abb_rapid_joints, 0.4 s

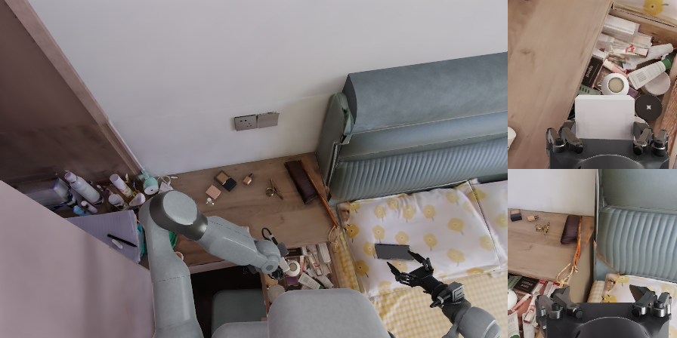R joints 82 -73 -85 116 5 -29 -79, 291 -452 199, 74 32 -59, 39 -92 -1, 89. L joints -39 -80 107 -113 -122 24 -33, 305 -28 75, 12 -20 -97, -88 -47 -2, 80. Camera 63 53 1361, 46 -1 -89, -3 -100 -1
T_ROB_R: MoveAbsJ [82.2,-73.4,-85.5,115.6,4.6,-28.8,-79.1], vmax, fine, tool0;
T_ROB_R: g_MoveTo 89.4;
T_ROB_L: MoveAbsJ [-38.5,-80.2,106.8,-112.9,-122.4,23.6,-32.5], vmax, fine, tool0;
T_ROB_L: g_MoveTo 79.9;

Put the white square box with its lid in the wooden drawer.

T_ROB_L: MoveAbsJ [-29.0,-81.6,101.7,-116.4,-123.3,20.6,-45.1], vmax, fine, tool0;
T_ROB_L: g_MoveTo 74.9;
